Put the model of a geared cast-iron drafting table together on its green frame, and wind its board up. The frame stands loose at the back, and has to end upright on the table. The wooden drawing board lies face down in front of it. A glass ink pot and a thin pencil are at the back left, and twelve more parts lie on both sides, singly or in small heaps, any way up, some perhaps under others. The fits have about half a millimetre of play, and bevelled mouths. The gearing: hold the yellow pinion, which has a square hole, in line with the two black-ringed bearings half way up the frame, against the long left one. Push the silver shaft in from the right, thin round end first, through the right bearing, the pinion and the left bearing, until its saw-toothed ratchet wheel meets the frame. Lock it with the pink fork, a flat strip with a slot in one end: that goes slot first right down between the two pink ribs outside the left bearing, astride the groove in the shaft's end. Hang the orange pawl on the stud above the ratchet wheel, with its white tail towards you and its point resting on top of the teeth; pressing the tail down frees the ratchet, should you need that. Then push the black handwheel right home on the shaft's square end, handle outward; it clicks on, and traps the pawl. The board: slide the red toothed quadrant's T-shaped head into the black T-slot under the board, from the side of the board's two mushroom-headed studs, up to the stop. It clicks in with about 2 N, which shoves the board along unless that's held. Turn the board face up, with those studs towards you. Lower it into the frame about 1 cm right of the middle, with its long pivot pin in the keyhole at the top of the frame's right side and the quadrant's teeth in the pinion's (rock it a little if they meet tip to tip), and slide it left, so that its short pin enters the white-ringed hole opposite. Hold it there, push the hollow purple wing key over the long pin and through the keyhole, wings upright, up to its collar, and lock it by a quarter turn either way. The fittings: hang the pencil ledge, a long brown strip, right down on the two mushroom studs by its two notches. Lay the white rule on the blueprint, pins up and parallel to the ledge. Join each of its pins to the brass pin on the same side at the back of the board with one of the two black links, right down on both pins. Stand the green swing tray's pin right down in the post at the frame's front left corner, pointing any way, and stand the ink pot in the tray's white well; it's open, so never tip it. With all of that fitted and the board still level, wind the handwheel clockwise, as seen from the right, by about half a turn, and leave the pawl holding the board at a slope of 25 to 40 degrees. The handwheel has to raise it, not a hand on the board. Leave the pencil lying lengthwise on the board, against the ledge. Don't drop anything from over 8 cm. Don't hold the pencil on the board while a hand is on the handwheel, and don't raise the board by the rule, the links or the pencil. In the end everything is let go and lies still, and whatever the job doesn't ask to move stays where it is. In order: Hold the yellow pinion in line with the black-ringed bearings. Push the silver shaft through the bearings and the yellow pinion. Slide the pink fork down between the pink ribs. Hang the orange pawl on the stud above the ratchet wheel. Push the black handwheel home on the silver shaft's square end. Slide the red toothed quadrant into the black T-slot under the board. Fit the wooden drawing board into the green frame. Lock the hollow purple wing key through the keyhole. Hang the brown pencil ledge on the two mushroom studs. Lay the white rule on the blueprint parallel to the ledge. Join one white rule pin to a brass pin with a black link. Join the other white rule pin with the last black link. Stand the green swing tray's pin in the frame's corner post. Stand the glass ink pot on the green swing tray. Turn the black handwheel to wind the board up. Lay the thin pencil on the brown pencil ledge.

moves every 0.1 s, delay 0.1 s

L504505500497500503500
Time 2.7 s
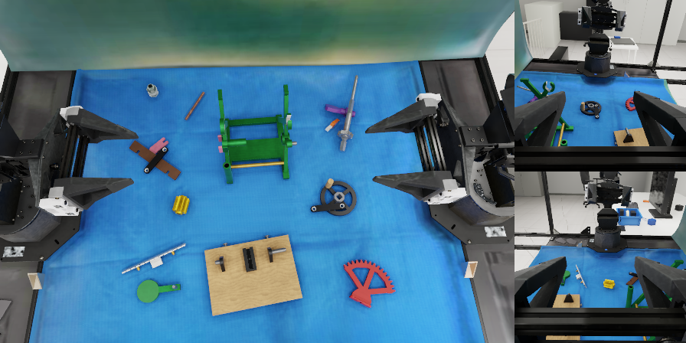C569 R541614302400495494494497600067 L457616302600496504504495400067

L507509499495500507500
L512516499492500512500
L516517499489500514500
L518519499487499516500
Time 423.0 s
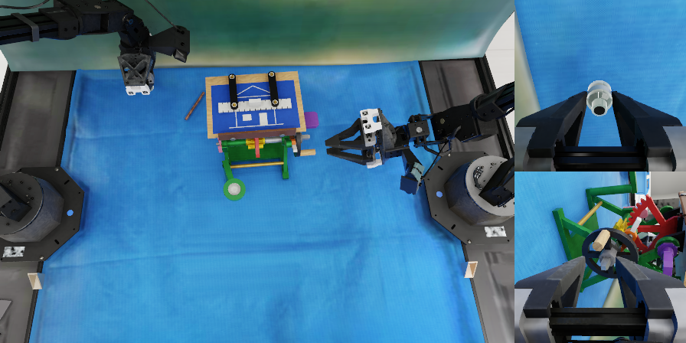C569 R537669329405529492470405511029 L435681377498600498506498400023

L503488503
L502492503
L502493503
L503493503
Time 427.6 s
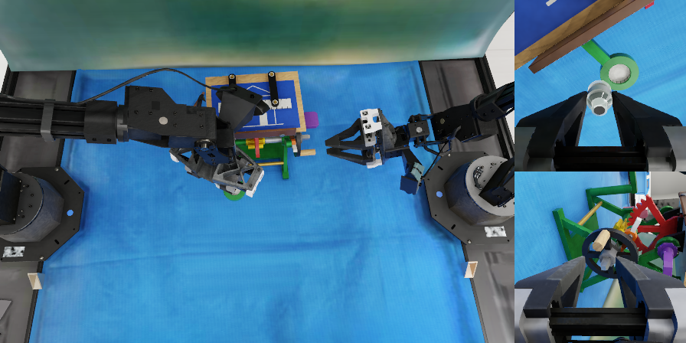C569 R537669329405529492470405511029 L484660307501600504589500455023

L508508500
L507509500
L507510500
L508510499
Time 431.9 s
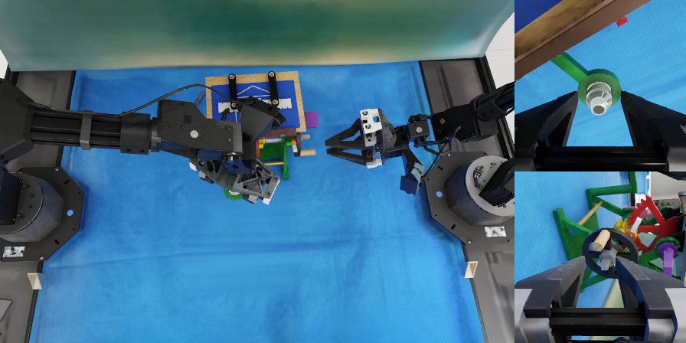C569 R537669329405529492470405511029 L489667307497600504590504456042

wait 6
R491502499 L501490500
R482504498498500500500 L502479500
R478504498 L496468506501502499500
R478504501 L490461511501504498500
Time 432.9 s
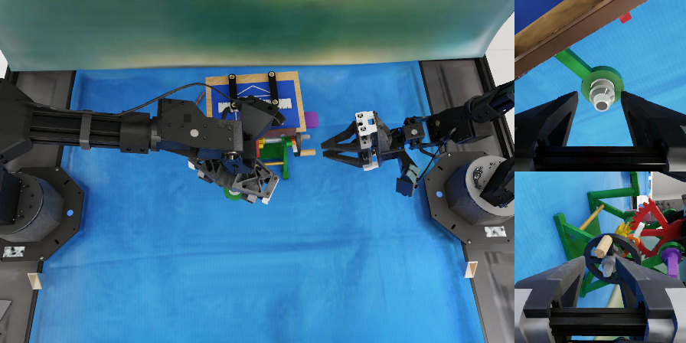C569 R533670328405530491469406512029 L487663307495600504590506456042

R485503503 L491467512501504497500
R487501504500501501495 L485478519501505497489
R487501504501501501494 L476488525501507498489
R486502503 L469492529502508499493
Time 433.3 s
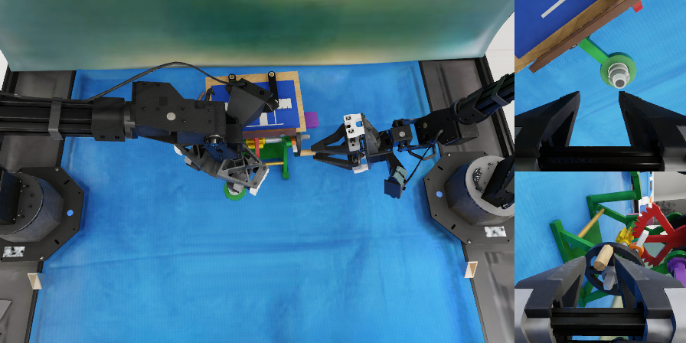C569 R529672328405530492469406513025 L481655311498600506586505449032

R489500502 L468495530501507499493
R494499502 L467497529500506499494
R496498503 L467499528500505499500
R497498503 L468501529499502500500
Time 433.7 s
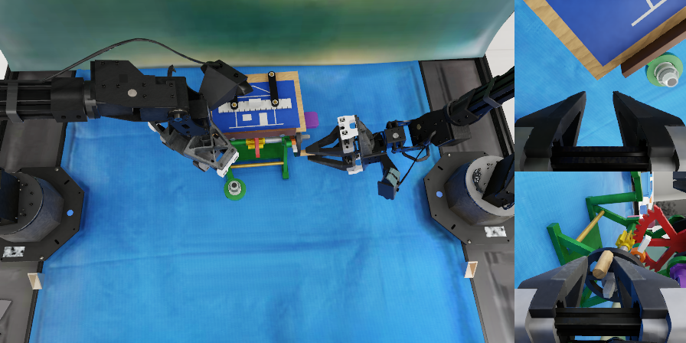C569 R527672327405530492469406513024 L470654320499600507581505442026

R497498503 L470503531497500500500
R497498503 L471504531496499501500
R498498502 L473507534497498502500
R499499501 L475509534498498503500
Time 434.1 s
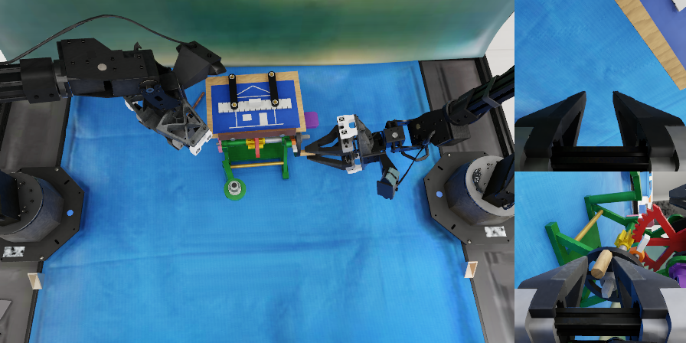C569 R527672328405530492470406513024 L459655330498600504581504441026

L477510535499499504500
L478512535500499505500
L478515535500499506500
L478518535500499506500
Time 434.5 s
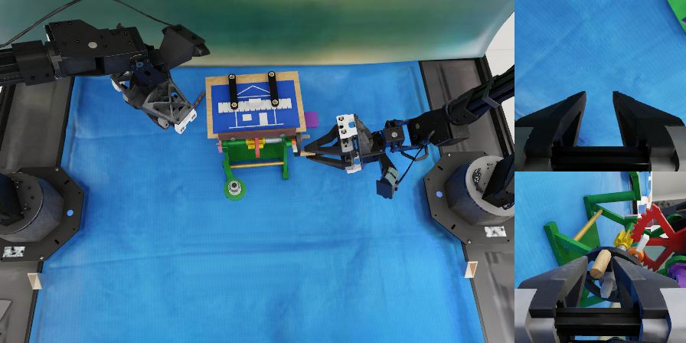C569 R527672328405529492470406513024 L451658341493600504581508442026

L481523536500500507500
L485526535501500508500
L488528534501500508500
L494530533502501508500
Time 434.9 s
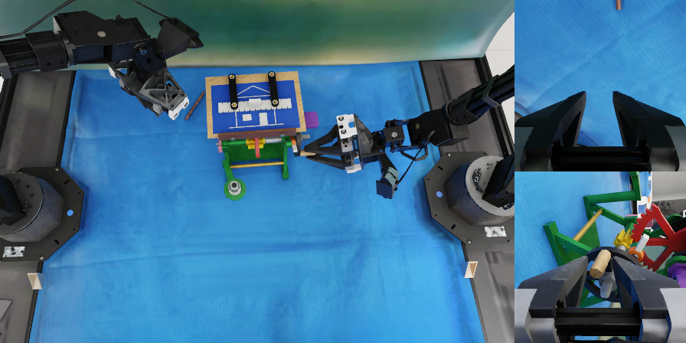C569 R527672328405529492470406512024 L445666352485599504580515442026

L499531533502501507500
L502531531502501506500
L514527528501498499500
L524523524500496494500
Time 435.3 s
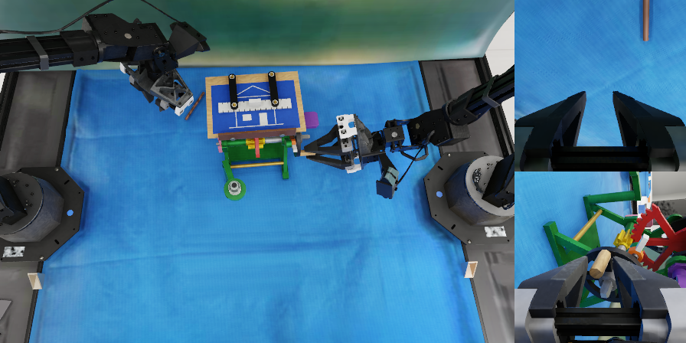C569 R527672328405529492470406512024 L445676361478597506579521442026

L527519519499494492500
L526512513498494491500
L523506510498494491500
L520502509498494491500
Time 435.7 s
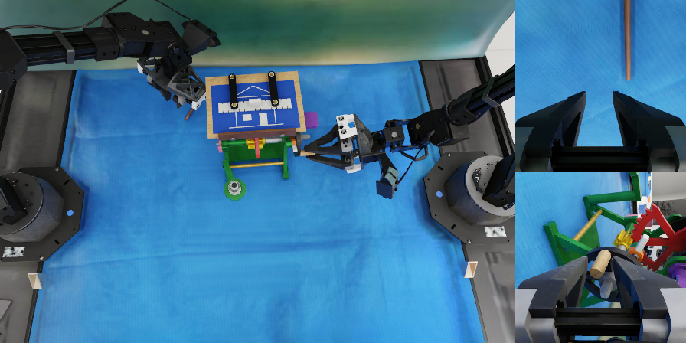C569 R527672328405529492470406512024 L454681365488599504583512446026

L517502508499494493500
L514501507499495494500
L510500506499497496500
L508500506499497497500
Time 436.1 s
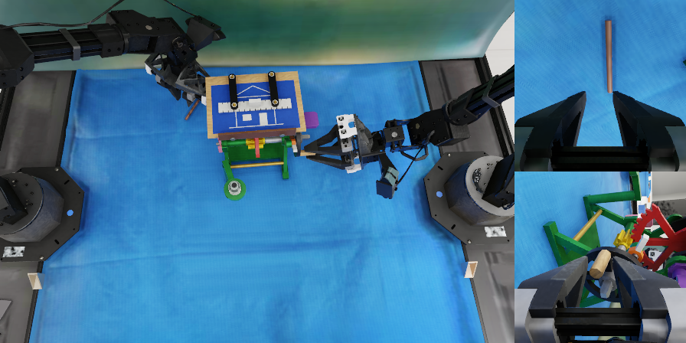C569 R527672328405529492470406512024 L458682366494600502586506449026

L508500507500497496500
L510500507500497496500
L510500507499496496500
L508500507499496496500
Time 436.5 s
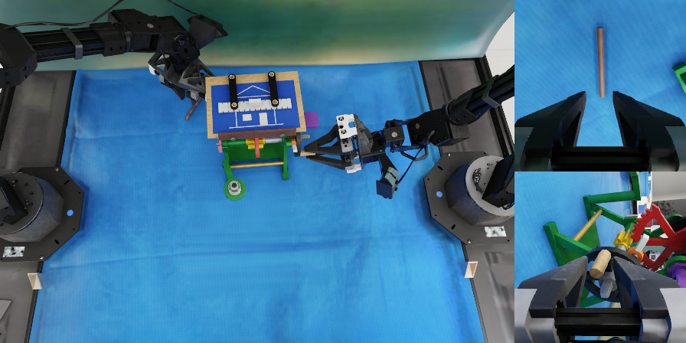C569 R527672328405529492470406512024 L461682367497600501587503451026

L506500506500497497500
L503499506
L502499505
L502499505
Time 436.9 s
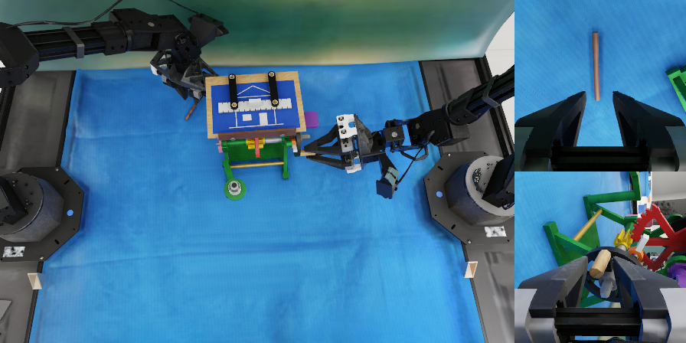C569 R527672328405529492470406512024 L462682367499600501588501452026

L502499505
L502500504
L500501503
hold
hold
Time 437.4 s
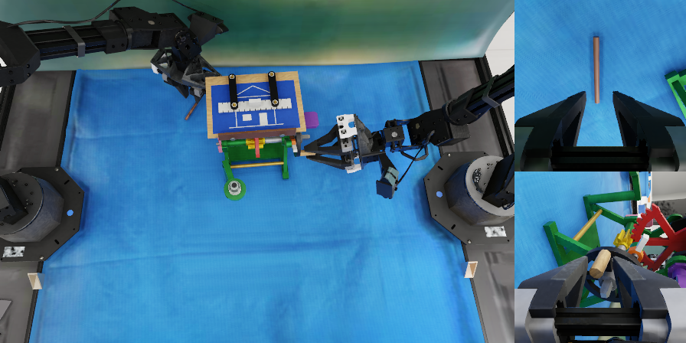C569 R527672328405529492470406512024 L462682368500600501588501453026

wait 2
R500500500500500500495
R499500500500500500495
R500500500500500500495
R500500500500500500495
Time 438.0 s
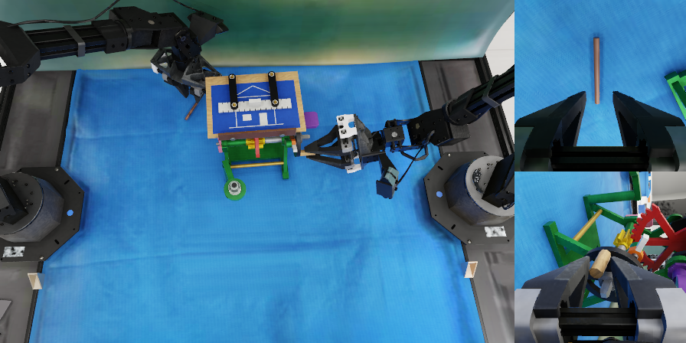C569 R527672328405529492470406512019 L462682368500600501588501453026

R499500500500500500495
R499500500500500500495
R500500500500500500495
R500500500500500500495
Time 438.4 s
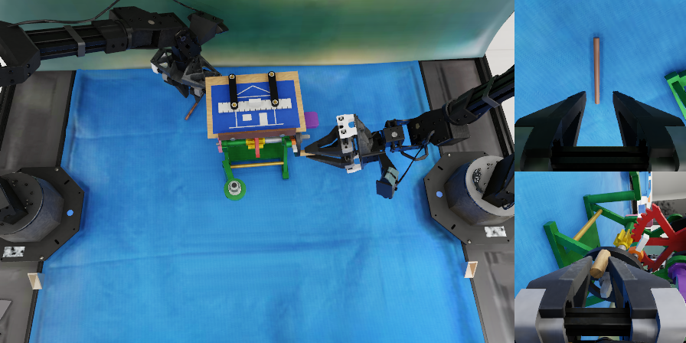C569 R527672328405529492470406512014 L462682368500600501588501453026

R500500500500500500495
R500497500496501500508
R500495500491502500500
R500493501486504499500
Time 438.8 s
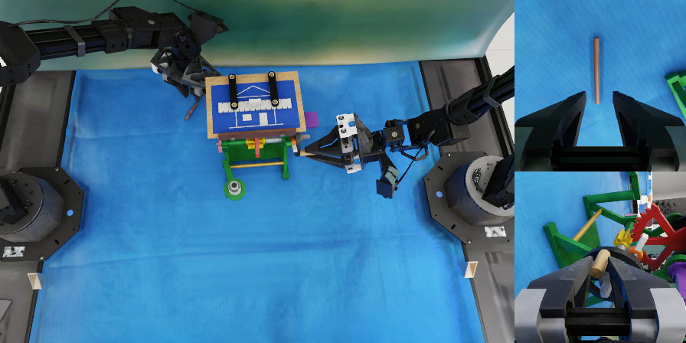C569 R527671328405529492470406518014 L462682368500600501588501453026

R499491503482506499500
R499492504480506499500
R499492505480506499500
R500493505480507499500
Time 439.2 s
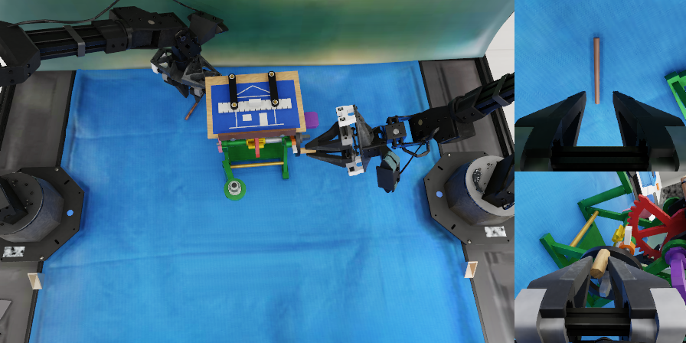C569 R527669328405530491469415542014 L462682368500600501588501453026

R500493505480507500500
R499492507480507500500
R499493507480507500500
R499493508480507500500
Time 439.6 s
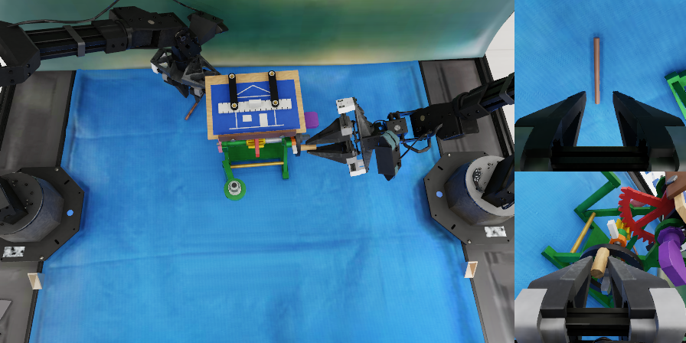C569 R527667329405530492472430565013 L462682368500600501589501453026

R499493509480507500500
R499494509480507499500
R499494509480507500500
R499494509480506500500
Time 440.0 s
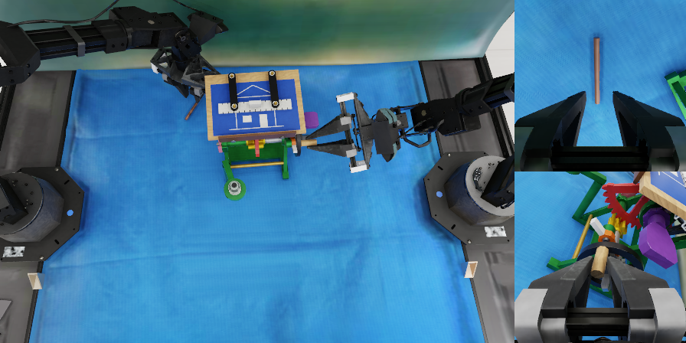C569 R526665331405530492477451584013 L462682368500600501589501453026

R499495510480506500500
R498494511480507500500
R499496510481507500500
R499496510481507500500
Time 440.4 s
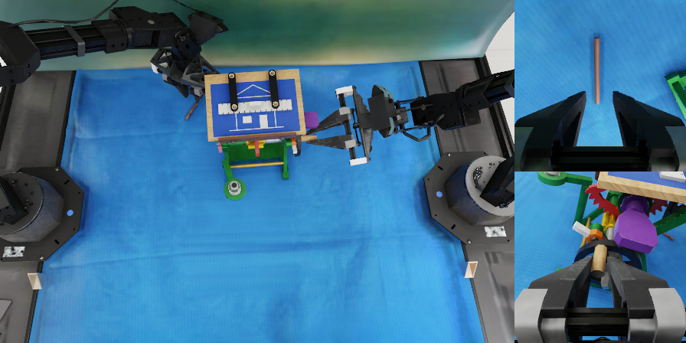C569 R526664333405530492484475596013 L462682368500600501589501454026

R499497510480507500500
R499498511480507500500
R499499510480506499500
R499499511480506500500
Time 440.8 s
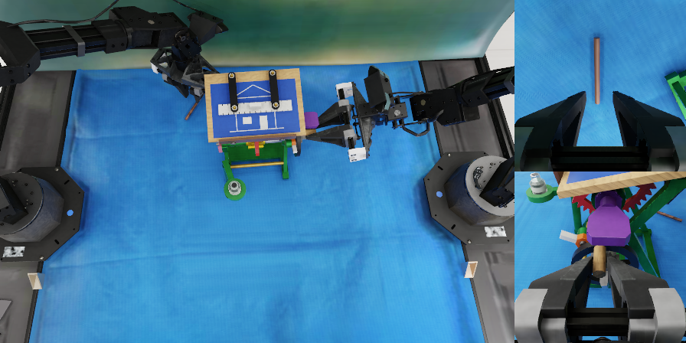C569 R526663336405529492492502600013 L462682368500600501589501454026

R499501510480506499500
R499501511480507499500
R499502510480507499500
R499503509480507500500
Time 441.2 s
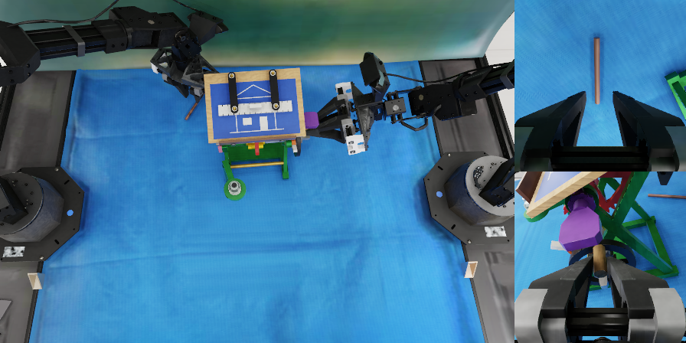C569 R526663338405530492501529596013 L462682368500600501589501454026

R499503510480506500500
R499503510480506500500
R499503510481506500500
R500504509481507499500
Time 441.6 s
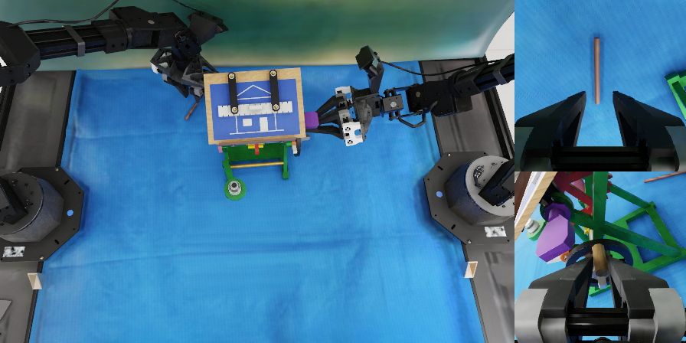C569 R525664341405530492509553584013 L462682368500600501589501454026

R500504509481507500500
R499504508480507500500
R499505508480506500500
R499505507480506499500
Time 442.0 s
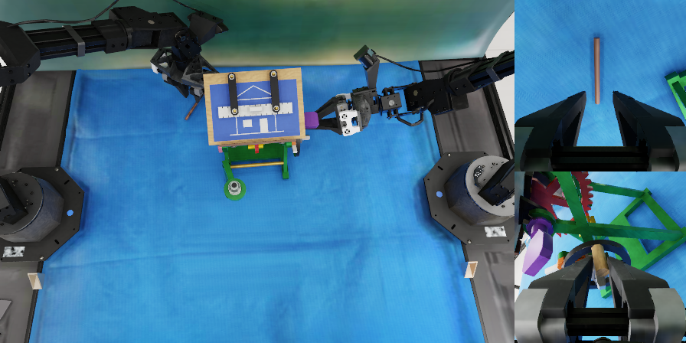C569 R525666342405530492517573566013 L462682368500600501589501454026

R500505507481506499500
R499506507481507499500
R499506507481507500500
R499507506480507500500
